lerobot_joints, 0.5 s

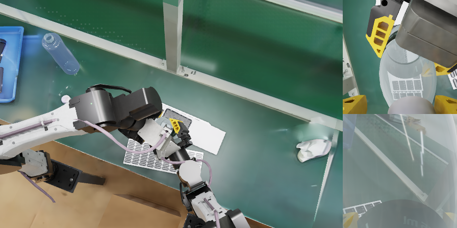R joints 46 85 14 68 -1 -22, 253 -28 156, 67 74 -7, 71 -60 37, 62. L joints -53 96 102 -71 1 54, 234 -5 249, 24 -33 -91, -92 22 -32, 50. Camera 74 -122 1031, 25 9 -96, 35 -94 0
{"right_j1.pos": 46.2, "right_j2.pos": 85.4, "right_j3.pos": 13.5, "right_j4.pos": 67.8, "right_j5.pos": -1.5, "right_j6.pos": -22.4, "right_grip.pos": 66, "left_j1.pos": -52.5, "left_j2.pos": 96.4, "left_j3.pos": 101.6, "left_j4.pos": -71.4, "left_j5.pos": 1.2, "left_j6.pos": 53.5, "left_grip.pos": 53}

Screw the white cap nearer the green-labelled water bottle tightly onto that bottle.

{"right_j1.pos": 44.1, "right_j2.pos": 85.4, "right_j3.pos": 12.9, "right_j4.pos": 68.0, "right_j5.pos": -1.9, "right_j6.pos": -22.0, "right_grip.pos": 54, "left_j1.pos": -47.5, "left_j2.pos": 86.2, "left_j3.pos": 97.4, "left_j4.pos": -73.2, "left_j5.pos": 5.0, "left_j6.pos": 51.1, "left_grip.pos": 100}
